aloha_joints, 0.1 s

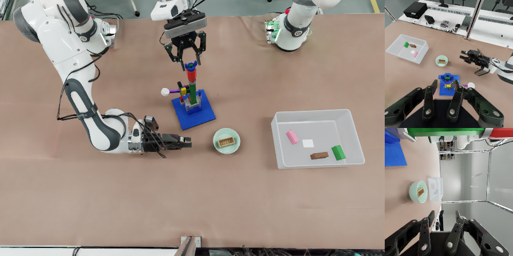R joints 19 52 7 -87 107 109 127, 619 6 179, 2 100 2, 0 -2 100, 58. L joints -75 12 12 -97 29 109 -94, 391 18 358, 46 20 -87, 38 -93 -1, 50. Camera 871 50 1022, -35 -4 -94, 0 100 -4
[-1.317, 0.209, 0.204, -1.699, 0.512, 1.901, -1.638, 0.58, 0.330, 0.905, 0.120, -1.513, 1.864, 1.898, 2.219, 0.68]

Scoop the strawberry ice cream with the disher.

[-1.312, 0.217, 0.207, -1.716, 0.520, 1.939, -1.648, 0.58, 0.330, 0.905, 0.120, -1.513, 1.864, 1.898, 2.219, 0.68]
